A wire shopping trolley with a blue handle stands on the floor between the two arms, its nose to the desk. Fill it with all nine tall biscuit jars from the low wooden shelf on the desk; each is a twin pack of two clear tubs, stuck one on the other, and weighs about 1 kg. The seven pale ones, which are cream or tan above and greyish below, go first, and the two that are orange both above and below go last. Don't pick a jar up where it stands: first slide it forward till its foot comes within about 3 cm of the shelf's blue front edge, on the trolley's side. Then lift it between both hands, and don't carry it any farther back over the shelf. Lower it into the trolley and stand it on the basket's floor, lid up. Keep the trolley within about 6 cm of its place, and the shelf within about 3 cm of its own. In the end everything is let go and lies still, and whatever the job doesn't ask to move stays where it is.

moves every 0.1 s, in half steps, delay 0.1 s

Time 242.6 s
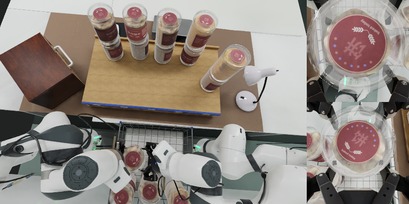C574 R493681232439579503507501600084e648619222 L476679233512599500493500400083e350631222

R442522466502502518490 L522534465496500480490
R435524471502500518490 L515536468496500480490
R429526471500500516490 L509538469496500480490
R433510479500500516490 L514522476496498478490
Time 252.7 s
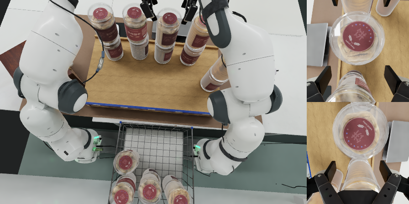C574 R539633385484599501506500600087e581618284 L510632387546589497495499400088e425617293

R518494496
R505496493 L500496500
R499498492
R497498492
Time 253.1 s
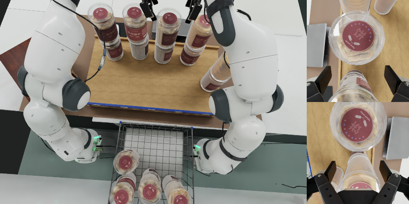C574 R543632385485599501507500600087e582618285 L511632388545589496492500400088e426619295

R499498494
R500500496
hold
hold
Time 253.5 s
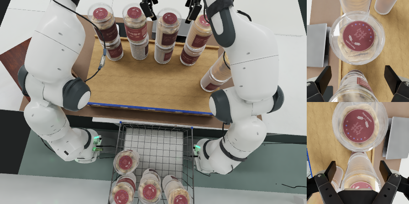C574 R542631385485599501507500600087e582618284 L511632388545589496492500400088e426619295

R502504498
R502504498
hold
hold
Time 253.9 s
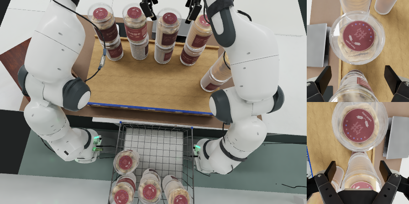C574 R542632385485599501508500600087e582617284 L510632388545589496492500400088e426619295

hold
hold
hold
hold
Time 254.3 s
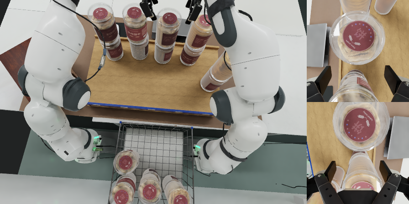C574 R543632384485599500508501600087e583617284 L510632388545589496492500400088e426619295

R498500504
R496500504
R496500504
R498500504
L500498498
L500498498
hold
R498518502502500496500 L500516498
R498536504501500492500 L500536498
R494562501499500490500 L506560497
R491574495497498494500 L510574497
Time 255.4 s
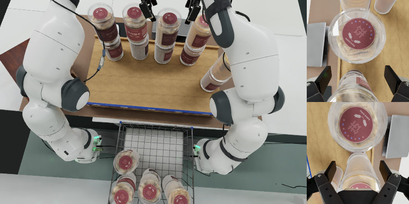C574 R542634386487599502508499600087e582617283 L510635388545589495493498400088e425618294

R493560489 L509564493
R490548485 L515554492
R488534483 L519540492506500503500
R486526485 L524532495506500503500
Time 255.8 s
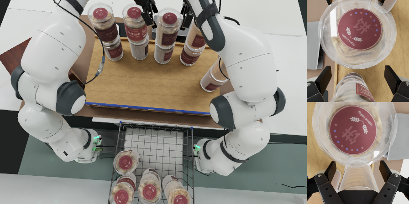C574 R540644387490599501507500600087e581615280 L512644387547588494493497400088e424616291

R489518489 L518524498509500505500
R487508491 L518514500509500505500
R487500493 L518506502509500505500
R485496496 L518500502509500505500
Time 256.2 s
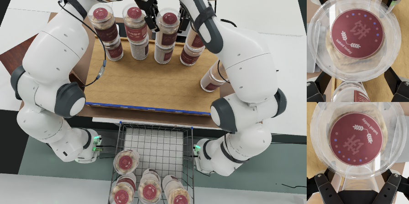C574 R537648386489599500507500600087e581614278 L515648386548588493493496400088e424615290

R486494498 L521500504509500505500
R484494500 L523500506509500507500
R482494502 L527500505509500507500
R484494504 L527500507507500507500
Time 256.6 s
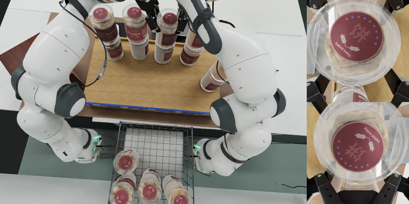C574 R535648385489599500507501600087e581614278 L516648386548588493492497400088e424615290

R485492506 L525500507507498507500
R488492505 L523502510507498507500
R489492507 L521502512507498507500
R489492507 L521502512507498507500
R489492507 L521502512507498507500
R491494507 L519502512507498507500
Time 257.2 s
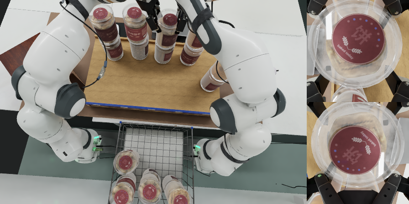C574 R534648385489599500507501600087e580614278 L517647385548588493491497400088e425616290

R490494505 L519502512507498505500
R492496505 L519500508504498504500
R494496505 L515500504
R492496503 L512500503
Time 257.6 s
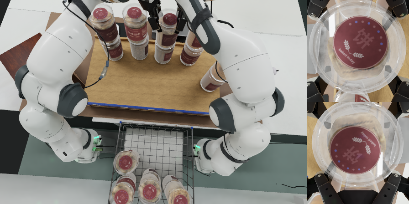C574 R534647385490599501508500600087e580615278 L518648386545589496492499400088e426616290

R490496501 L510500501
R488496499 L510500499
R488496499 L510500499
R488496499 L510500499
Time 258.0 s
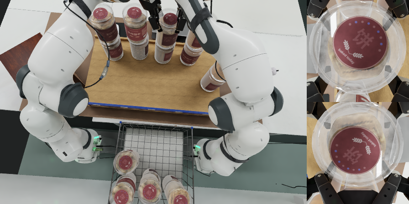C574 R535647386491600501508500600087e579615279 L518648387545589496492500400088e426617291

R488496499 L510500499
R488496499 L510500499
R488496499 L510500499
R488496499 L510500499
R488498497 L510500499
R488498497 L510500499
R488492497500500502490 L510494499500500498490
R486488498500500502490 L512490499500500498490
R485484488498500502491 L511486487498500498490
R484480478 L510480477
R481480454496500504490 L507480453496500498490
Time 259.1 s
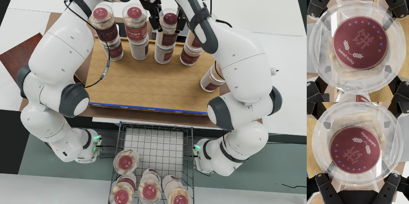C574 R535647386492600500508501600086e579616279 L518648387544590496492499400088e427617291

R479480434497498506490 L507480433
R476482406497498506490 L504480405495500494490
R471484382497498508490 L503482381495502492490
R472486384499498510490 L504482383495502490490
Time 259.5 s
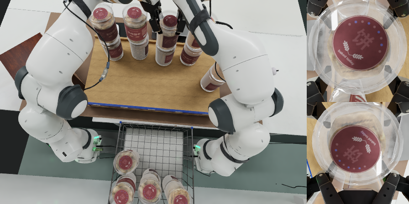C574 R535647381495600498509502600085e580614277 L518648382541591496493499400087e425615288

R469488379499498514490 L503484377497500488490
R467492377501496514490 L503484375499500488490
R468496385503496514490 L502486383499500488490
R465496381503496514490 L501488379499502488490
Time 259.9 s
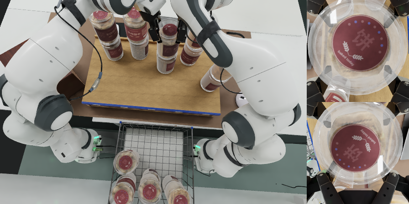C574 R535645368496600497509504599084e587608267 L517647369541591494493497400086e418610279

R465498379503496514490 L501488377501502488490
R468498387505496513490 L502488385501500488490
R468498385505496513490 L504488383501500490490
R467498381505496513490 L503486379503500490490
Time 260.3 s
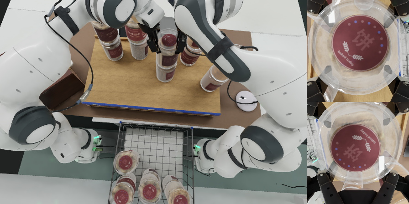C574 R533646354495600496510505599083e596604258 L516647356541591493493496400086e410606272

R468496391507496513490 L504486389503500490490
R468496389507496513490 L504486385503500488490
R466496387507496513490 L504486383503500488490
R467498395507496513490 L505486391503500488490
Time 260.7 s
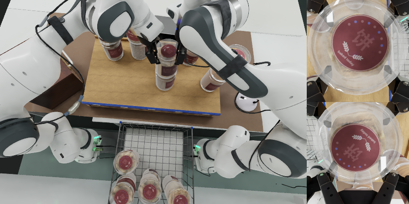C574 R533645341495600495510506599083e605603251 L515647342540591493493495400086e402605265

R466498391507496513490 L504486389505500487490
R466498389509496513490 L504486387505500487490
R467498399509496513490e568508440 L505486397505500487490
R467498395509496513490e568510440 L505486393505500487490
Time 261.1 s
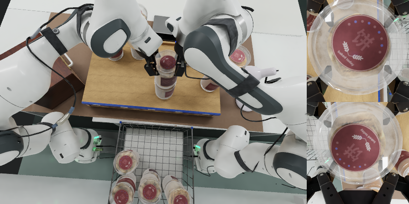C574 R531645327495600494510506599083e613603245 L514647328540591492493495400086e394605259

R468498393509496513490 L506486391505500487490
R468500405509496513490 L508488403505500487490
R468488409507496513490 L510476406503500488490
R467478415508496515490 L513466412503500488490
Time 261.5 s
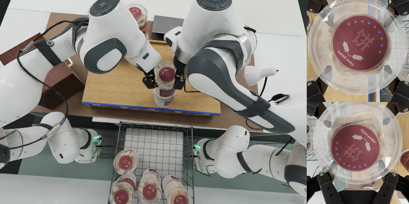C574 R530645314496600495510505599083e619604239 L512647315540591493493496400086e388605253

R462454426508496515490 L520442423503500488490
R459436434506494515490 L525422431503500488490
R462442424506494515490 L532430418503500488490e488504477
R466452411506496515490 L536440406501500490490e487506475
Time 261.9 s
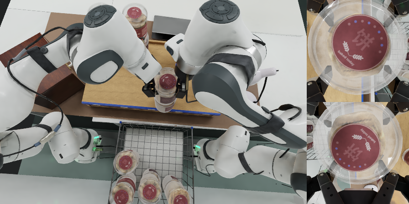C574 R531640305496600497510503599083e622605235 L513642306541591494493497400086e384606250

R465470419504496516490 L537458416501500490490
R467484413504496516490 L539472409501500490490
R468496409504496518490 L540482405501502490490
R467502417504496518490 L539488413501502490490
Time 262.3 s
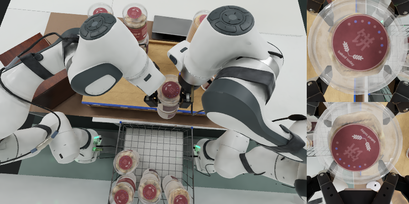C574 R533636295498600497509503600083e626606232 L515638296541591495494498400085e383607247

R468506409504496520490e552524458 L542492405501502488490
R470508403504496520490e554528456 L544494399501502486490
R468508409504496520490 L542494407501502486490
R472508404504498520490 L546494403500502484490
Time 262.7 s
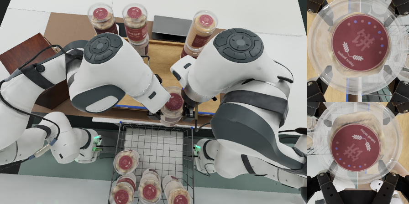C574 R535636283498600498509502600083e631609228 L517638284539592496494498400085e382607245

R474508402504498520490 L550494400500502484490
R473508412504496520490 L549494408500502484490
R474512408504496520490 L550498406500502482490
R474516408504496520490 L550502404498502482490
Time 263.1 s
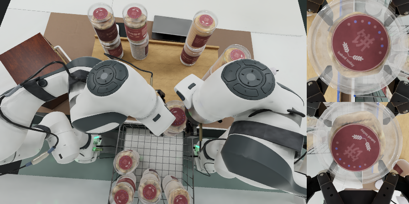C574 R537637270498600499509502600083e637612223 L519639271538592497494499400085e381608243

R473518414502496520490 L549504410498502482490
R473528412502496520490 L549514410498502482490
R473538412502496520490 L551522410498502482490
R471540421502498522490 L549526416498502482490
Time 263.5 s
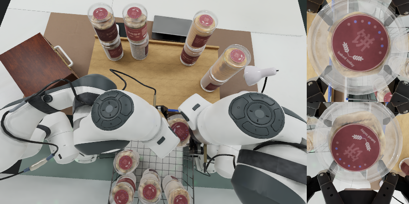C574 R540640258499600499508501600083e642616219 L522642259539592497494500400085e380608241

R472552425502498522490 L548536422496502482490
R470560429500498522490 L549544426496502482490
R467562439501498524490 L546546437496502484490
R466572445503498524490e551554470 L544554443496502484490
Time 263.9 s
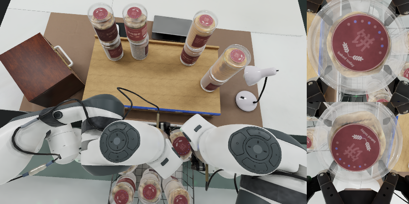C574 R543647246500600499508501600083e648621216 L524649247539592498494500400085e380608240

R466578449503498524490e551558470 L545560447496502484490
R465576455503498524490 L545560453496502484490
R467580457503498526490 L547562455496502484490
R469582457503498526490 L547564455496502484490
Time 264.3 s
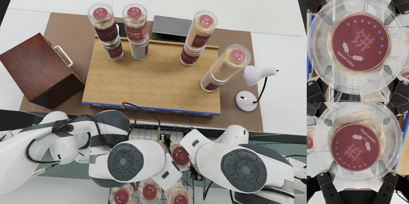C574 R544658238501600499507501600082e653626213 L526660238539592498494501400084e380609239

R470578461501500526490 L550558458494502485490
R474580461501500526490 L554560458494502485490
R476580464503500526490 L556562462494502485490
R475576469503500526490 L557556466494502485490
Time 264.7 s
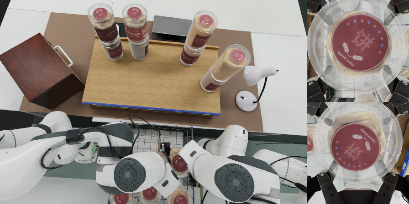C574 R546669230501600499507501600082e658632212 L527672231540592498494501400084e382609238

R479578472503500526490 L559558470495502487490
R481580476503500528490 L564560473495500487490
R482570486503500528490 L565550483497500486490
R487574491505500528490 L569552489497500486490
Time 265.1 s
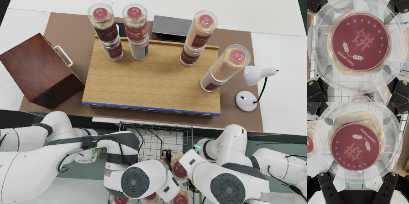C574 R549681222501600497507502600082e664637213 L530684223540592497493499400084e387607239

R492576497507502527490 L574556496499500486490
R487560505507502527490 L569540505501500488490
R481560510507502529490 L565540509501498488490
R475556515507502529490 L558536514501498488490
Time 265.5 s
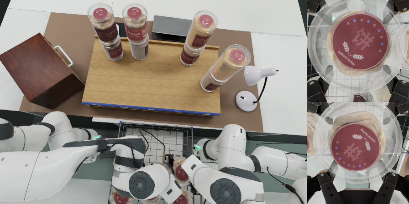C574 R553692217502600497506502600082e669644215 L534694218541591496492499400083e395606240

R468548518505502530490 L554528514499498488490
R468542521505504530490 L544524519499498488490
R469534525505504528490 L537518524499498488490
R469528527505504528490 L531512527501498486490
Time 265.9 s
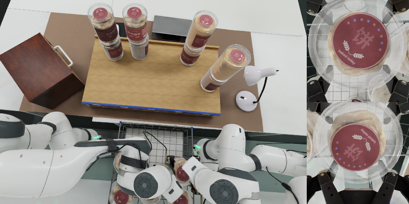C574 R556700216502600498505502600082e672649217 L536702216540592496493498400082e400606242

R467518528505504528490 L527504529501498486490e510502497
R469514527505504528490 L523500530503498488490
R473514529505504528490 L519498530503498490490
R475514527505504526490e532566517 L515500531501498490490
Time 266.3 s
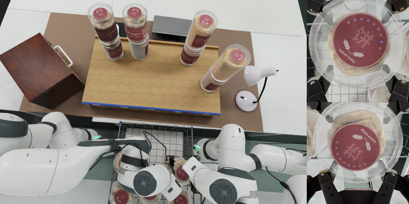C574 R556703216501600498505502600081e674651218 L536705216541591495492498400082e402606242

R479516526505506526490e533568523 L511502531501498490490
R483518526503506524490 L509504529501498490490
R481516528503504524500 L509500531501498492490
R479512530502504522500 L511494531501498492490
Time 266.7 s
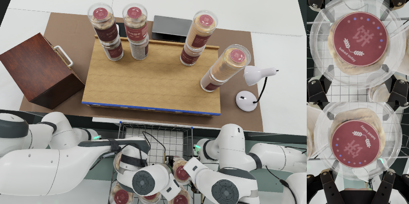C574 R557704215499600499505501600077e676652220 L536706216542590495492498400080e402606242

R477512531502504522504 L510494533501496494490
R475512531502504520500 L510496533501496494490
R475512531502504520500 L510496533501496494514
R477512531502504518500 L510496533501496494500
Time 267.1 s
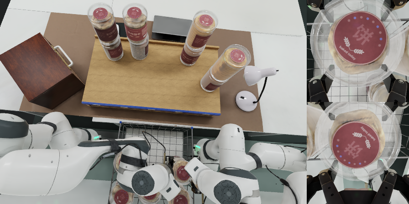C574 R557704215497600499505501600080e676654221 L536706216543590495492498400078e402606242

R477512531502504518500 L508496533501496494500
R483514530502504516500 L502502534502496498491
R487514530501504514500 L500504534502496498490
R487514530501504514500 L499504532502496498490
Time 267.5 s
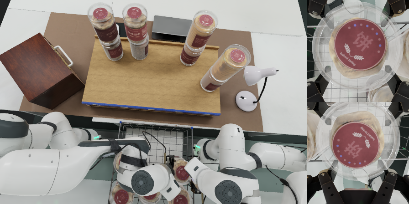C574 R556704215495600499505501600080e677654221 L537705216545589495492498400088e402606242

R487514530501504514500 L499504532502496498491
R485514530501504514500 L499504532
R485514528501504514500 L499504532
R485514528501504514500 L499504532
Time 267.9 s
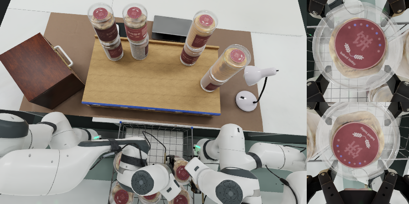C574 R556704215495600499505501600080e677655222 L537705216545589495492498400086e402606242

R485514528501504514500 L499504532
R485514528501504512500 L499504532
R485514528501504512500 L499504532
R485514528501504512500 L499504532
R505514512501504512507 L488504517502498498514
R528514495501504512507 L476504503
R536504494501504514507 L466496504
R542496500503502512500e539594568 L453490509
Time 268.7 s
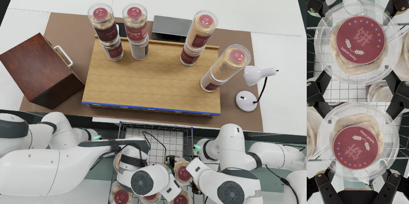C574 R557704214494600499506501600087e678657224 L538705215546589494492498400087e402606242

R537476508503502510500e530568559 L450468517
R530458517503502508500 L449448528506496501500
R519430528 L452422537508498503500
R512410533 L456402541508498503500
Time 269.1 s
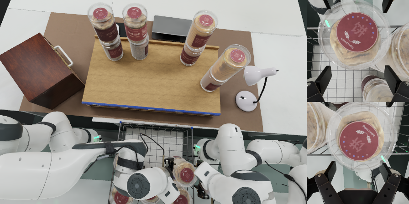C574 R561698212490599499506502600087e681663230 L536699213547588493493496400088e397606240

R497406565506504501500e488462497 L449398568508500503500
R486412596506504501500e481448490 L439406593507502505500
R474424617506504497500 L432418614505502506500
R471434626504500496500 L427426622503502506500
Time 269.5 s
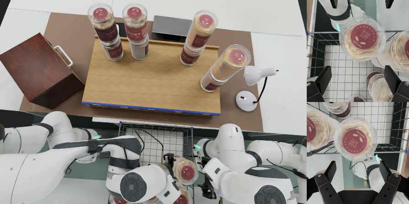C574 R560682219483598499507502600087e681660231 L533683222547588497494499400088e387607238

R465436628506498495500 L424430621501504506500
R462436631506498495500 L424434615501504506500
R462434631506498495500 L423434611499504506500
R462434631506498497500 L425432605499506506500
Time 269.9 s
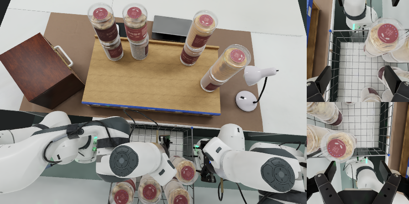C574 R554670236479598499508503600087e677651229 L527670241546589499495501400088e378609239

R462434631506496497500 L427432604499506506500
R461434629506496497500 L429432606499506506500
R461434629506496497500 L429432610499506506500
R462434631506496495500e432408505 L430432614501504508500
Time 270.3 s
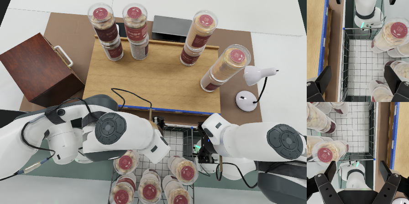C574 R548658253475597499509503600087e671640229 L521658257545589497495499400088e373610240

R462434633506496495500e426408508 L430432618503504508500
R460434635508496495500 L430430618505504508500
R465444624508496495500 L435440605505506508500
R468454612508496495500 L440452595505506508500
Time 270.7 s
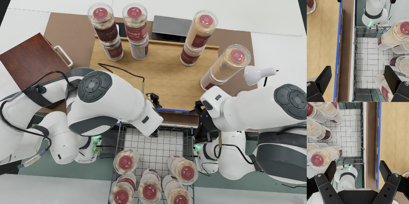C574 R542645270472596500509503600087e663629231 L514645275544590496495498400088e372610241

R473462603506496495500 L447462584505506508500
R484480574505496493500 L460482557503506508500
R484486574505496493500 L462486558503506510500
R482486580508494495500 L463488566503506510500
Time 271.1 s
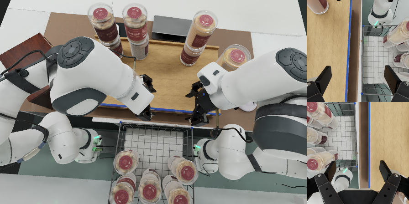C574 R537637283470595500510503599087e655622235 L508637286544590497496499400088e372610243

R479484591508494497500 L460484581503506510500
R486492574508494495500 L465490566503506510500
R482494576506494495500e453466515 L463492568501506510500
R479496583506494495500e448466520 L461492572501508510500
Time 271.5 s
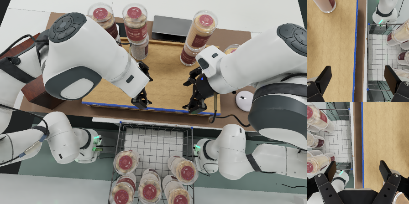C574 R534633293467595500510503599087e650617237 L505633296544590498496499400088e374609244

R474494593506494495500 L457490583501508510500
R482500576505494493500 L463494564501508508500
R478504579505494493500 L463498566501506508500
R475504583506494495500 L461500570503506508500
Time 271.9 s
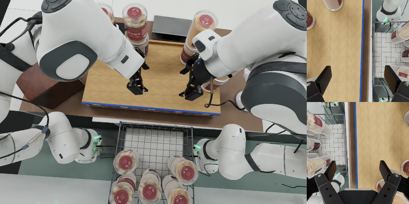C574 R531630304466594501510502600087e644613240 L501630307543590497496499400088e377608247

R472504592504494498500 L456500581503508510500
R479508571504494498500 L460502563501508510500
R475510571502494498500 L461504567501508510500
R472512573502492498500 L459508573501508508500
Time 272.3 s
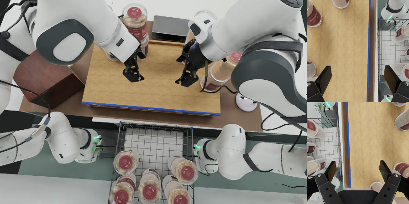C574 R528628316464593503511501599087e638610243 L498629318542591498496500400088e380607250

R467512584502492500500 L455508583501508508500
R473514565500492498500 L459510565501506508500
R469516568500492498500 L459510565501506508500
R467516570500492500500 L459510569501508508500
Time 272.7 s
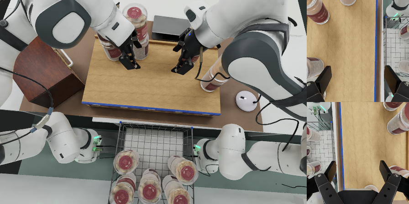C574 R524628327463593504511500599087e632608248 L494629329541591498496500400088e383606253

R462516582500492502500 L454512579501508508500
R471516563500492500500e436484521 L458512563501508508500
R471516567500492500500e428484522 L459512565499508508500
R468516574500494500500 L459510567499508508500
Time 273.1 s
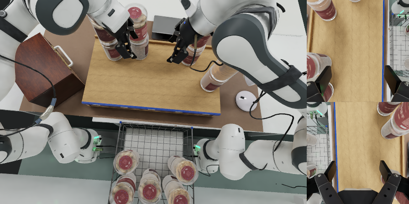C574 R520628337460592504510500599087e624606251 L490629340540591499496500400088e387605257

R467518588 L456508577499508508500
R478520573500494498500 L462508560499508506500
R474520575502494498500 L462508562499508506500
R468518578502494500500 L463508566497508506500
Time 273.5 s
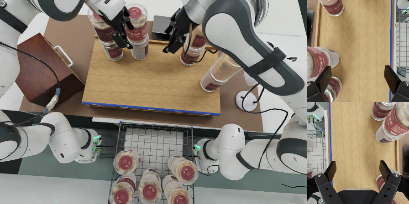C574 R516629348458591504510501599087e615604255 L486630352538592500496501400088e391605261

R465518586502494500500 L460506575496508504500
R473518571502494498500 L468504558496508502500
R474520575504494496500 L470504559496508500500
R472520577502494496500 L470504561494508501500
